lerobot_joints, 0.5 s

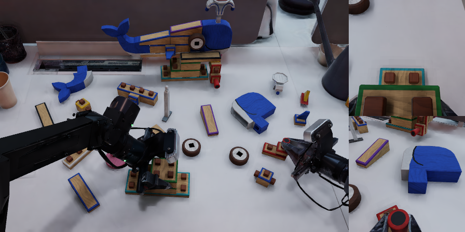R joints -17 114 47 40 -52 -24, 458 -298 63, 74 60 -30, 63 -77 0, 18. L joints -24 118 84 -34 41 61, 368 12 66, -4 -72 -69, -100 5 1, 72. Camera 6 2 707, 64 0 -77, 1 -100 1
{"right_j1.pos": -17.4, "right_j2.pos": 114.3, "right_j3.pos": 47.3, "right_j4.pos": 39.8, "right_j5.pos": -52.2, "right_j6.pos": -23.7, "right_grip.pos": 20, "left_j1.pos": -24.1, "left_j2.pos": 118.2, "left_j3.pos": 84.3, "left_j4.pos": -33.9, "left_j5.pos": 40.9, "left_j6.pos": 60.9, "left_grip.pos": 82}

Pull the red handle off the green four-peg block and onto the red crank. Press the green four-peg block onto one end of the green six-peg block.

{"right_j1.pos": -17.7, "right_j2.pos": 114.3, "right_j3.pos": 47.6, "right_j4.pos": 41.4, "right_j5.pos": -53.9, "right_j6.pos": -23.8, "right_grip.pos": 2, "left_j1.pos": -24.1, "left_j2.pos": 118.2, "left_j3.pos": 84.3, "left_j4.pos": -33.9, "left_j5.pos": 40.9, "left_j6.pos": 60.9, "left_grip.pos": 80}
